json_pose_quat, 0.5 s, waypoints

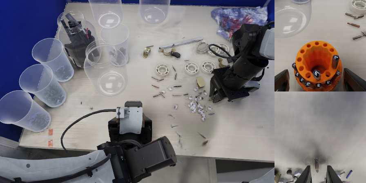R 307 -222 22, -9 16 -98, -94 -34 3, 19. L 221 42 43, 84 7 -55, 7 -100 -2, 67. Camera 51 4 564, 44 4 -90, 5 -100 -2
{"right": {"position": [0.307, -0.222, 0.022], "rotation": [0.042, -0.813, 0.574, 0.082], "gripper": 0.019}, "left": {"position": [0.221, 0.042, 0.043], "rotation": [0.024, -0.879, -0.028, -0.476], "gripper": 0.067}}

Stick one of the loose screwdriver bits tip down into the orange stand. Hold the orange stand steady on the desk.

{"right": {"position": [0.311, -0.226, 0.011]}, "left": {"position": [0.226, 0.039, 0.043], "rotation": [0.026, -0.885, -0.022, -0.465], "gripper": 0.066}}
